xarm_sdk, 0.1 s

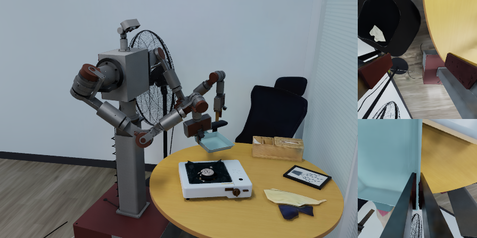R 469 -31 166, -1 31 -95, -72 -67 -21, 2. L 475 421 159, 0 -3 -100, 1 -100 3, 84. Camera 950 -1674 925, -32 88 -34, 94 34 0
right.set_servo_cartesian([469.2, -31.4, 165.6, -167.7, 13.1, -44.2])
right.set_gripper_position(23)
left.set_servo_cartesian([474.7, 421.0, 158.8, 178.6, 0.2, 0.7])
left.set_gripper_position(850)

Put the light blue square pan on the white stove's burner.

right.set_servo_cartesian([495.0, -164.8, 156.9, -168.3, 12.9, -58.2])
right.set_gripper_position(0)
left.set_servo_cartesian([474.7, 421.0, 158.8, 178.6, 0.3, 0.7])
